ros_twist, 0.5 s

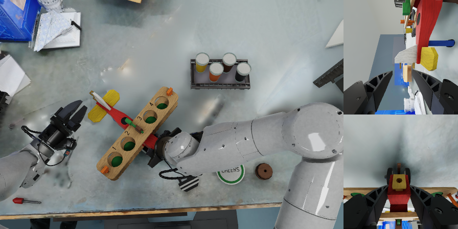R 357 55 100, 33 39 -86, -76 65 0, 40. L 480 289 159, 77 -64 -1, -1 0 -100, 58. Camera 120 6 1026, 34 -2 -94, -5 -100 0

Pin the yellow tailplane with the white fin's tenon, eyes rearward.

right_twist: {linear: {x: 0.000, y: 0.000, z: 0.000}, angular: {x: 0.00, y: 0.00, z: 0.00}}
right_gripper: {position: 0.053}
left_twist: {linear: {x: -0.004, y: 0.002, z: 0.000}, angular: {x: 0.00, y: 0.00, z: 0.00}}
left_gripper: {position: 0.060}
